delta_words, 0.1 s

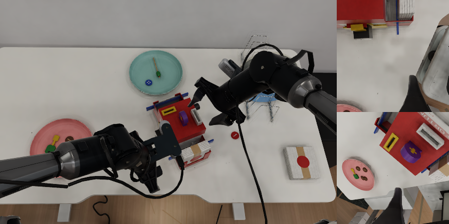R 101 607 303, -47 88 1, 76 41 -51, 67. L -27 656 177, 22 97 11, 39 2 -92, 38. Camera 854, 2 90 44, 100 -2 0

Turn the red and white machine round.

R left 8 down 19 away 13 tipnear 2 cw 10 tipright 8 close 1 L right 0 tipaway 0 close 1
